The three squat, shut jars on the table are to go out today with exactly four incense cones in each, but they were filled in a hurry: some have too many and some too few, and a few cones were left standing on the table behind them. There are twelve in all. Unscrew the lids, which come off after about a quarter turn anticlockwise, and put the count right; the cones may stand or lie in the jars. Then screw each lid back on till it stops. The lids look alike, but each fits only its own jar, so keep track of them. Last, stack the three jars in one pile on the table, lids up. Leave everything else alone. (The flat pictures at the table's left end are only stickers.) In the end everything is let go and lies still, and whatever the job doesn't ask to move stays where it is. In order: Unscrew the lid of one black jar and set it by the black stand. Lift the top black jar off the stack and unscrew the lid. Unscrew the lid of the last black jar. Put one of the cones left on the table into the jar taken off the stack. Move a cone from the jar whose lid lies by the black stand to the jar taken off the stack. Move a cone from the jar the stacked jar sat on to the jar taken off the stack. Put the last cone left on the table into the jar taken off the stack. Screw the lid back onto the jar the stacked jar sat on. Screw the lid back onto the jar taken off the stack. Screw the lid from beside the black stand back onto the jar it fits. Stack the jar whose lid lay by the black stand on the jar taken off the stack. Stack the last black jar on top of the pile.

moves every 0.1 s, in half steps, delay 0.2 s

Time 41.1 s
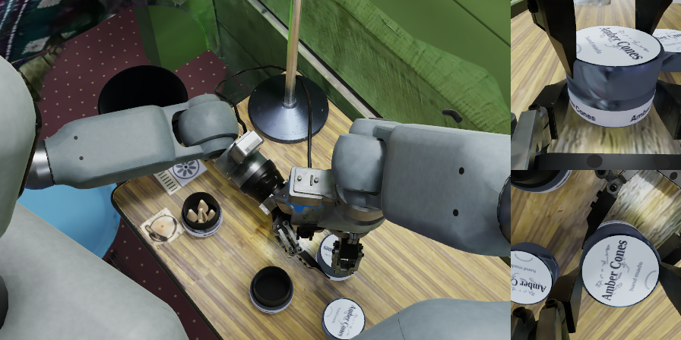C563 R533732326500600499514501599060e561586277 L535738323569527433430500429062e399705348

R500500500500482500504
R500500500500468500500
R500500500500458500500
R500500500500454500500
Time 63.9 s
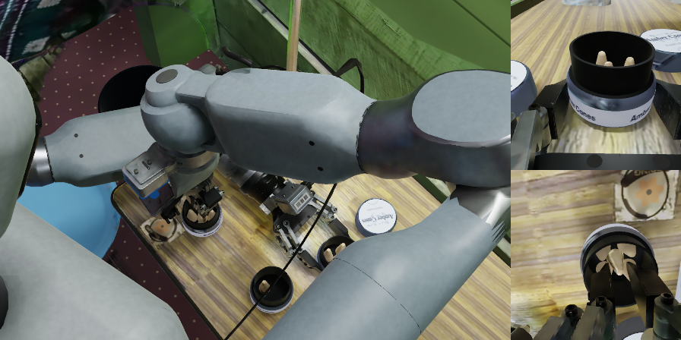C563 R479734345500600500436500577016e552618308 L535738323569527433430500429062e398704349

hold
hold
hold
hold
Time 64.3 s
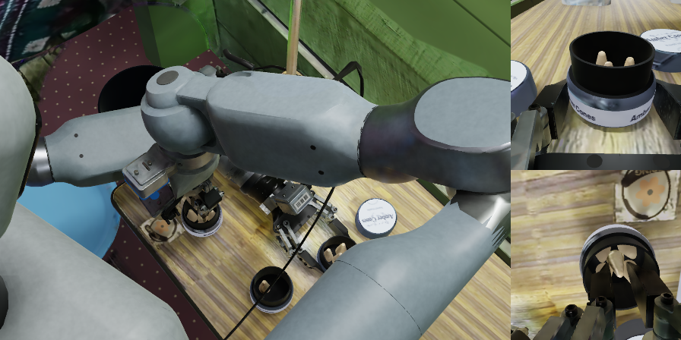C563 R479735345500600500436500577016e552620308 L535738323569527433430500429062e398704349

R501500499500500500494
R501500499500500500494
R499500499500500500491
R499500499500500500493
R499500499500500500494
R499500499500500500495
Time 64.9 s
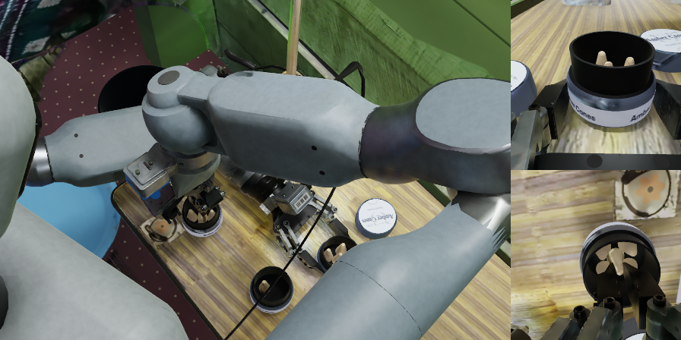C563 R479735345500600500437500577008e553620308 L535738323569527433430500429062e398704349

R499500499500500500495
R500500500500500500495
R500474500500500500504
R500448500
R498432504
R500432503
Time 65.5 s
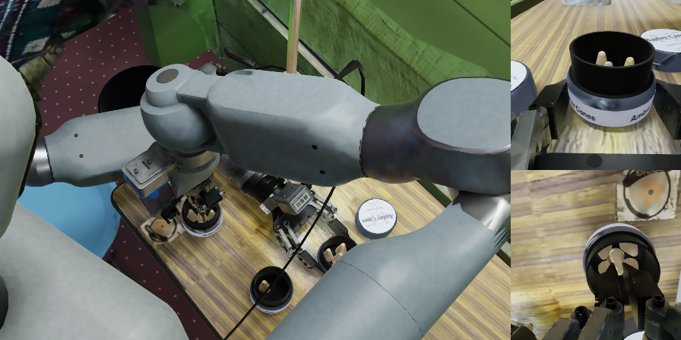C563 R479730345500600499437501577008e553618307 L535738323569527433430500429062e398704349

R516450485500498497500
R534466469
R545484452496500496500
R551494446495500494500
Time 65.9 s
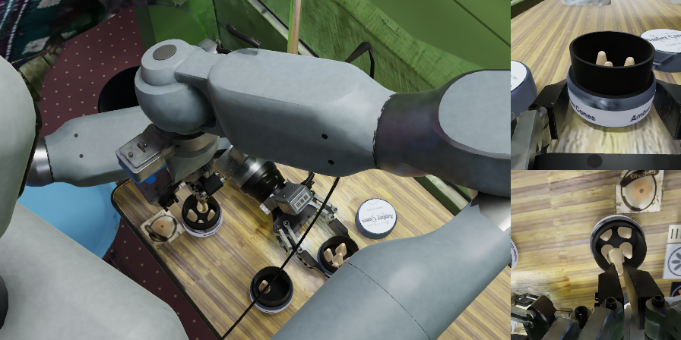C563 R482720342502600500436501577008e556612302 L535738323569527433430500429062e398704349

R553498445496500496500
R538498462e515470467
R537502460497500497500e511466471
R547504453496500496500
